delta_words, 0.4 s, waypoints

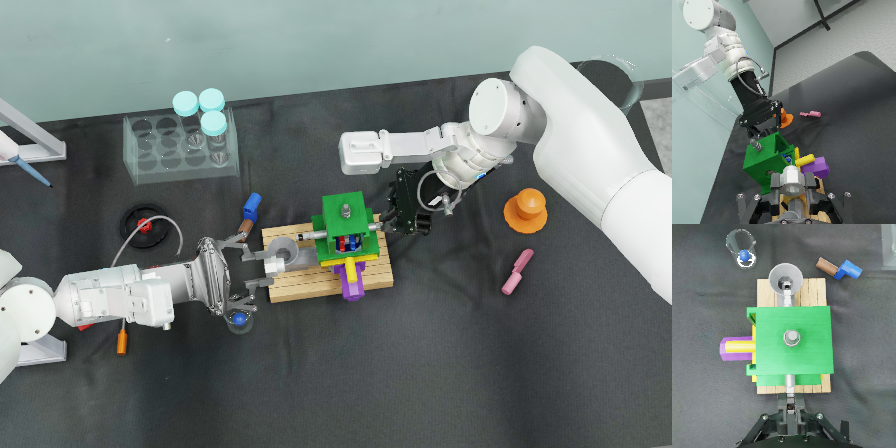R 70 962 477, -48 87 -7, -15 -1 99, 7. L -90 893 380, 94 22 27, 13 51 -85, 23. Camera 1083, 0 90 44, 100 0 0

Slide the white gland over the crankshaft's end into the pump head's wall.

R right 0 close 7 L left 10 down 52 away 57 tipaway 0 close 23
